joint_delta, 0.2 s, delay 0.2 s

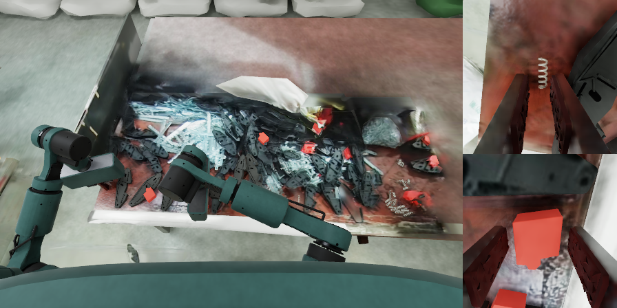R joints 138 -136 36 38 14 -93 -23, 379 84 26, -1 5 -100, -100 1 1, 39. L joints -99 -91 110 -116 0 119 -35, 436 388 19, 1 0 -100, 26 -96 0, 13. Base. Head 0 60. Camera 166 -2 684, 50 0 -87, -1 -100 0

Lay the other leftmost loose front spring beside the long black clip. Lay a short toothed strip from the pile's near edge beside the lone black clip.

R497531510610501410461474 L454469549490513563480509 B500500502
